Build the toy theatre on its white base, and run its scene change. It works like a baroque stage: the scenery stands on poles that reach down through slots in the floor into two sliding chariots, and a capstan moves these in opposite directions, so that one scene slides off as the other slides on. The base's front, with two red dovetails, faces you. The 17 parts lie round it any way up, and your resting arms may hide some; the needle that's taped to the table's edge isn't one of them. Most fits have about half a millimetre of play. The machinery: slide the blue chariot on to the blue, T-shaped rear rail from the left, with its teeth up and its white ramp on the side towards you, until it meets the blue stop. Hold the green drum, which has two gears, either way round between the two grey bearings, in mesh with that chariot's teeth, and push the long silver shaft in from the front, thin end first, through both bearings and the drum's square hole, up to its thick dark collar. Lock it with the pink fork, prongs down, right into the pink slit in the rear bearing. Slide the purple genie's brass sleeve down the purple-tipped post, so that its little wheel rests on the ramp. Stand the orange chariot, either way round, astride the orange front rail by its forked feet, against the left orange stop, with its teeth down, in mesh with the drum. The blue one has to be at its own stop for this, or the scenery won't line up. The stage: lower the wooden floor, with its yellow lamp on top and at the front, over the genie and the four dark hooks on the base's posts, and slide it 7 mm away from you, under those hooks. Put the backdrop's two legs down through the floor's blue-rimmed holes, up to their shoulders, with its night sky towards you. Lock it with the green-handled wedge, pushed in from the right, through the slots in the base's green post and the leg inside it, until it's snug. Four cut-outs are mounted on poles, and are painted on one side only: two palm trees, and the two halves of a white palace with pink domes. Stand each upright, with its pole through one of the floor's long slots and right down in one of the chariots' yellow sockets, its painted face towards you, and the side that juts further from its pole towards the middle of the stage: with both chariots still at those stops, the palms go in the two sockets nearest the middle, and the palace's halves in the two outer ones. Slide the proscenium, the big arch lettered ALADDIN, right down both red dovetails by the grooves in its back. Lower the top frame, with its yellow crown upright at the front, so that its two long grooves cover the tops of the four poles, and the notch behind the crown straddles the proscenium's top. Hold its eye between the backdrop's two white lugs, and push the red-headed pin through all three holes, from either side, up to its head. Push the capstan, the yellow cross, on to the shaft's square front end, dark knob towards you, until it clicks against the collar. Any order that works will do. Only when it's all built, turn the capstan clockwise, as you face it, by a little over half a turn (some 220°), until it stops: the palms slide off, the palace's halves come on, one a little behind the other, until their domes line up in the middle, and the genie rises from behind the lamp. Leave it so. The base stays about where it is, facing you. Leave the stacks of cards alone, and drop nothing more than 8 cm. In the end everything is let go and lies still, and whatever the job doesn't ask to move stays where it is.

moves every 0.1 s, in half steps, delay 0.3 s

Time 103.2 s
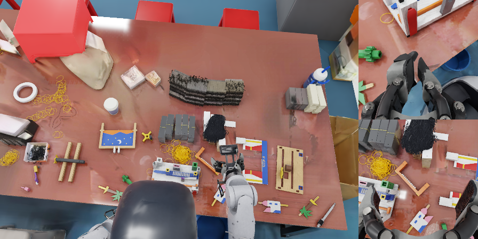C564 R551792349493560580600500509121e556787226 L459837307556549566577499436000e374760222

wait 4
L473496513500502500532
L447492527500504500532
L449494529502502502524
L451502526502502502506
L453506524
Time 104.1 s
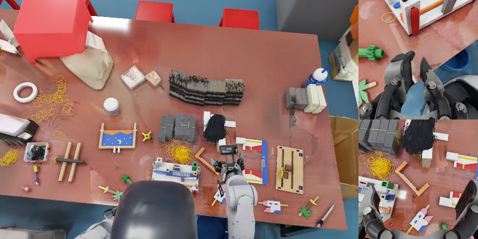C564 R551792349493560580600500509121e556787226 L457837308557549566577498436008e373759222

L447508529
L470504518
L475506513
L477508513500502500500
